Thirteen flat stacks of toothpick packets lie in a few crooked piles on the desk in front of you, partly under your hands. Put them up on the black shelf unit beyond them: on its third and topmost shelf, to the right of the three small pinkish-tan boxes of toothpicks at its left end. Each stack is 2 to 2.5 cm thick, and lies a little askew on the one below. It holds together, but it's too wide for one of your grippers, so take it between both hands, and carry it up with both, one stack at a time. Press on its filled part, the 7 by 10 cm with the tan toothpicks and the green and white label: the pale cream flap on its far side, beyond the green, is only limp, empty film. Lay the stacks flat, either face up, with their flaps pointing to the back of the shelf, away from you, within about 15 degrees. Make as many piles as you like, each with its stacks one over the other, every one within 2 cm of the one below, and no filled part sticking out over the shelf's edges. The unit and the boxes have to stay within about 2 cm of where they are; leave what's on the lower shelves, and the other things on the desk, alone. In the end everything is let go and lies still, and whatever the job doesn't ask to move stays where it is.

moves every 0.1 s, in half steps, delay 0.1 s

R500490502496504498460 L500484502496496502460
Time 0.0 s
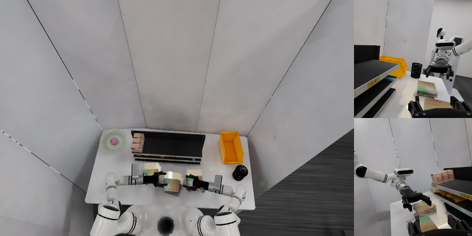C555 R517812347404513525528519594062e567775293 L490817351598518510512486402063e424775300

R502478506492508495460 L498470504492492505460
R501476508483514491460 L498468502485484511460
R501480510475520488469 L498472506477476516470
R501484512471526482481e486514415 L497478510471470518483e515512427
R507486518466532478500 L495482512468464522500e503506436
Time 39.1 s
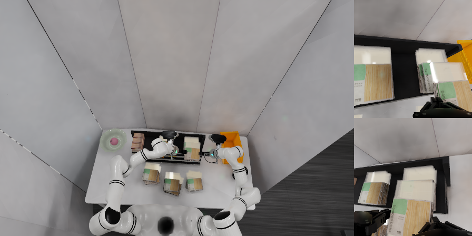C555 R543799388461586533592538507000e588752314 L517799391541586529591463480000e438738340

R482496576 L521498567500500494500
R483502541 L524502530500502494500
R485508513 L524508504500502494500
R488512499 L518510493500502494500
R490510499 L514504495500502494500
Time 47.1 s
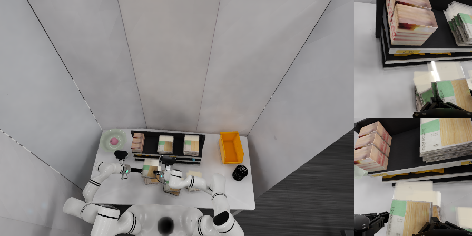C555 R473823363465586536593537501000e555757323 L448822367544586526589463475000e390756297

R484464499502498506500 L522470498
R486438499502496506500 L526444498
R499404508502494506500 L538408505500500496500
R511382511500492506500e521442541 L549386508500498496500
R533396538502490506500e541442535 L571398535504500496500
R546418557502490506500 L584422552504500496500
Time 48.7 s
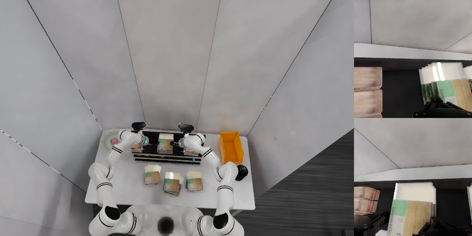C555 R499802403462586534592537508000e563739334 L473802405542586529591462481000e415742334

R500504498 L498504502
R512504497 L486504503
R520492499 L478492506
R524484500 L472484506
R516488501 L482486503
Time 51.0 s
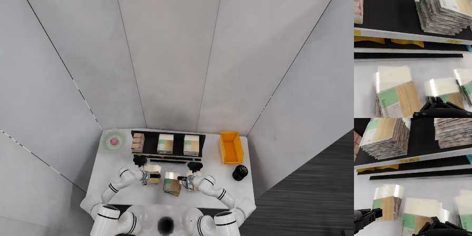C555 R511828354461585535592539508000e586766295 L478828358544585527589461477000e404767299

R511534459 L515532461
R505514484 L509514485
R502506494 L504504494
hold
hold
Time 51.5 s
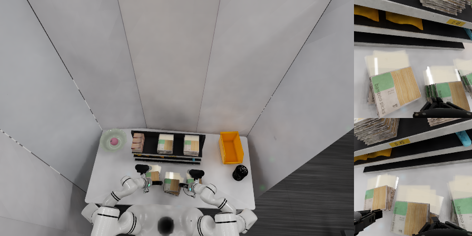C555 R513834348461585534592539506000e586769284 L480834351545585527589460478000e406771291

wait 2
R500514498 L502514500
R500530498 L502530500500502500500
R498534496 L502534498
R494530498 L504530498
R486518501 L512520497
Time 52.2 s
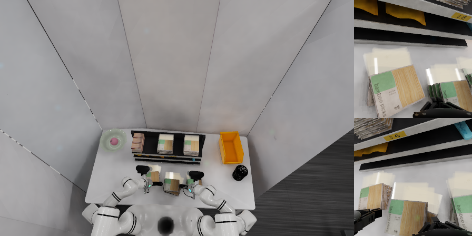C555 R513839347461586534592539506000e584770282 L480839351545585527589461477000e407771290

R482508501 L518512497
R472498502e476512498 L526500496
R470494502e474512502 L528494496
R476490502 L522492496
R478486500 L522488494
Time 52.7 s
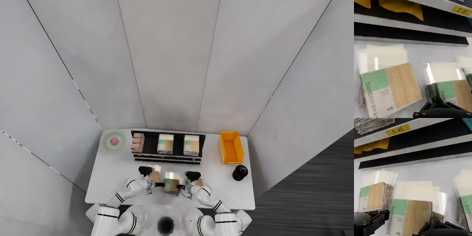C555 R509841347463586534592538505000e580772283 L484841351544586527590462477000e410773290

R478454502 L520456497
R478424504502498506500 L520428499e492490531
R479412508504498506500 L518416503
R476414506502498506500 L514418501500504496500
R478446504500496506500 L516450499
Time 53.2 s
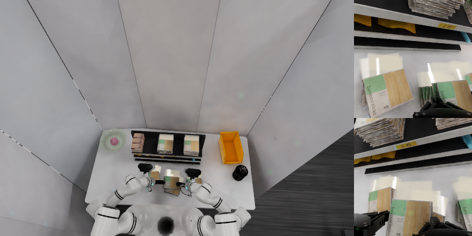C555 R509829348464587535593537504000e579772287 L484828352543586528590462479000e410772295

R478478500500496506500 L518482495500504496500
R480490498500496506500 L518492493500502494500
R480490498502496506500 L518492493500502494500
R480488499502498506500 L518492493500502494500
R482488499502498506500 L520492495500504494500
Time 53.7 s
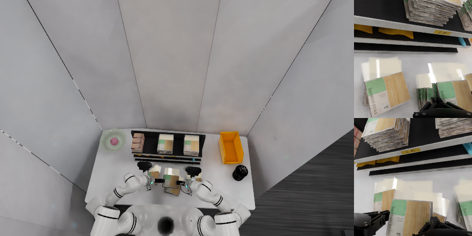C555 R509825349464586535593537504000e579771290 L484825352542586528590463478000e409771297

R480488499500498506500 L520492495500504494500
R480490499500496506500 L518492495
R480490499502496506500 L518492495
R480488499502498506500 L520492495
R480488499 L520492495
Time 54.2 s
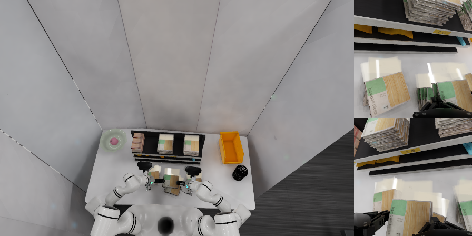C555 R509825349464586535593537504000e579771290 L484825352543586528590462478000e409771298

R480488499 L518492495
R480488499502498506500 L518492495
R478466504502498506500 L518470499
R477444508500496506500 L516448503
R471414520500494506500 L511418517
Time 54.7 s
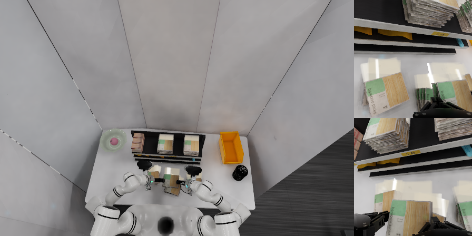C555 R509822350464586535593537504000e579770293 L484822352543586527590462478000e409769300

R470394530502494506500 L508398525500502496500
R466388551504494504500 L504392548
R463394565502492504500 L500398560502504498500e519450587
R456412586502492504500 L496416581502502498500e518448575
R457430597502492504500 L495434593500502496500
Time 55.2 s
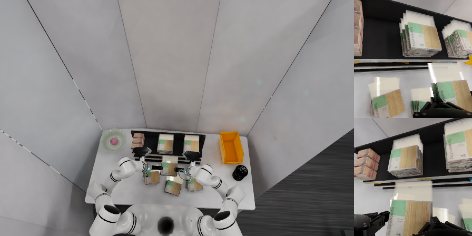C555 R506799363463587534593538504000e573761314 L480799365543586528590462480000e411760318

R456450610504492506500 L494456605500500496500
R457468618504494506500e454454550 L495472615
R458488615502496506500e447460542 L498492610
R458500609502496506500 L500504608
R466502585502496504500 L506508584
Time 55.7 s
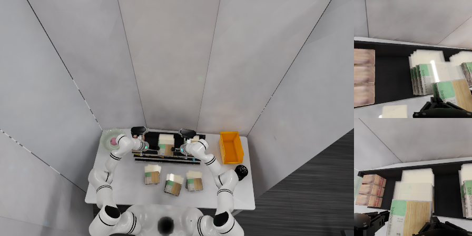C555 R500794392462587533592538508000e563748329 L475794394542586528590462480000e414747331

R471500564502498506500 L509504564502498496500
R474504534502498506500 L514508531
R477506510 L517510509
R482508497 L514514497
R488506499 L510510497
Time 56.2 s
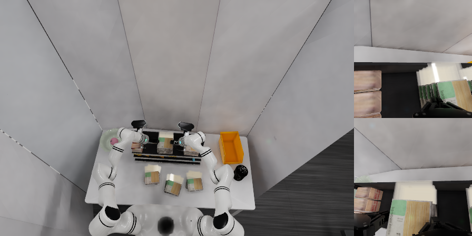C555 R499798403462586533592537508000e558743333 L473798405542586529591462481000e418743335

R500502500 L498506498
R512502499 L486506499
R520492499 L478496502
R526484500 L474486504
R514486501 L484488501
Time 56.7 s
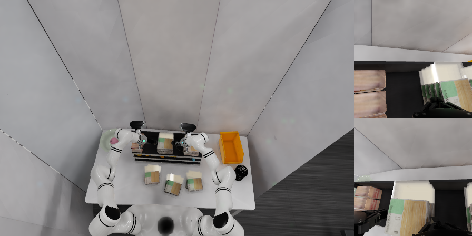C555 R501798403460585533591540509000e560744332 L471798405544585529590461480000e417744334

R506496500 L492496499
hold
hold
hold
R497478484 L497478484
R496458470 L496458468
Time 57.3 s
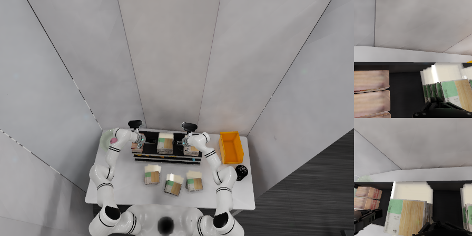C555 R502797402460585533591540509000e562745331 L469796405544585529590460481000e415744333

R486468445500494500500 L483470439500496500500
R478488423500492500500 L469492414500492500500
R467534412500488500500 L456538399498490500500
R461570413500486500500 L452570399498488500500
R458592417496490500500 L452596401496486500500
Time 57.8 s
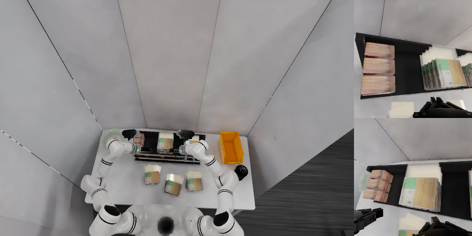C555 R496796385458585531591539516000e564751326 L464795386543585532590460485000e405752321

R454596427498490500500 L457600413498488500500
R455604437500490500500 L458606423498488500500
R454606443498490502500 L459610429498488498500e518558368
R456604453498492502500 L461608441498488498500e529546381
R457600461498494502500e492522471 L466602452498488498500
